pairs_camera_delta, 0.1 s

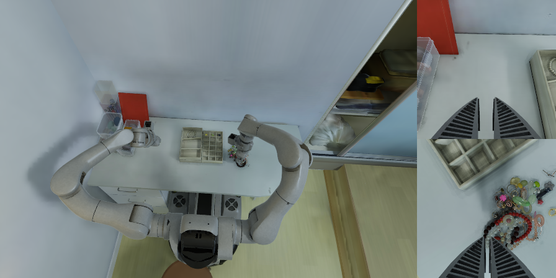R 189 136 1304, -1 56 83, 59 -66 45, 6. L -314 11 1303, 0 6 100, 100 4 0, 23. Camera 1220, 1 -55 -84

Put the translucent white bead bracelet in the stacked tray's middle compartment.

R: position x=+0 y=-4 z=-6 rotation rx=+0.2 ry=-5.2 rz=-7.9 grip=-5 | L: grip=+1
